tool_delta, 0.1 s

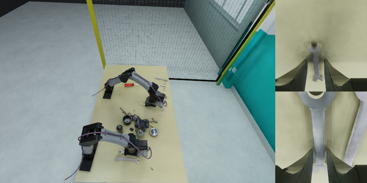R -69 1043 273, -1 100 0, -11 0 -99, 18. L 93 1045 696, -3 100 2, -30 1 -95, 23. Camera 1057, 0 77 63, 100 -1 0

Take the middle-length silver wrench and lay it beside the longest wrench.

R494501503500498500511 L502500503500501498477
